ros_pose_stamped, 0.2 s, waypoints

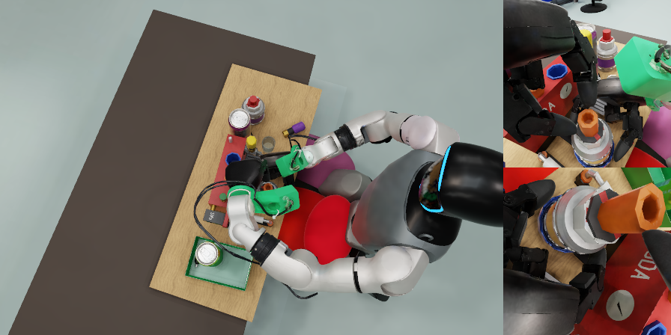R 299 33 69, -8 86 -50, 100 9 -1, 77, tips -4 39 135, -6 128 128, -42 41 60. L 307 37 161, -27 -3 -96, -13 99 0, 24, tips 5 -69 129, 1 -102 125, -42 -41 59. Camera 259 236 1110, 9 -24 -97, -93 -36 0
right_pose: {position: {x: 0.2993, y: 0.0334, z: 0.0686}, orientation: {x: -0.586, y: -0.637, z: -0.334, w: 0.373}}
right_gripper: {position: 0.0770}
right_thumb: {thumb_x: -0.0038, thumb_y: 0.0391, thumb_z: 0.1353}
right_index: {index_x: -0.0061, index_y: 0.1279, index_z: 0.1285}
right_middle: {middle_x: -0.0422, middle_y: 0.0413, middle_z: 0.0598}
left_pose: {position: {x: 0.3067, y: 0.0372, z: 0.1613}, orientation: {x: 0.063, y: -0.988, z: 0.007, w: 0.139}}
left_gripper: {position: 0.0244}
left_thumb: {thumb_x: 0.0045, thumb_y: -0.0688, thumb_z: 0.1295}
left_index: {index_x: 0.0011, index_y: -0.1017, index_z: 0.1248}
left_middle: {middle_x: -0.0424, middle_y: -0.0407, middle_z: 0.0591}

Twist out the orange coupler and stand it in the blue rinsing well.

right_pose: {position: {x: 0.2958, y: 0.0394, z: 0.0703}, orientation: {x: -0.578, y: -0.645, z: -0.333, w: 0.374}}
right_gripper: {position: 0.0830}
right_thumb: {thumb_x: -0.0037, thumb_y: 0.0394, thumb_z: 0.1354}
right_index: {index_x: -0.0058, index_y: 0.1272, index_z: 0.1285}
right_middle: {middle_x: -0.0422, middle_y: 0.0413, middle_z: 0.0597}
left_pose: {position: {x: 0.3085, y: 0.0347, z: 0.1657}, orientation: {x: 0.062, y: -0.989, z: 0.012, w: 0.136}}
left_gripper: {position: 0.0314}
left_thumb: {thumb_x: 0.0047, thumb_y: -0.0696, thumb_z: 0.1292}
left_index: {index_x: 0.0011, index_y: -0.1015, index_z: 0.1247}
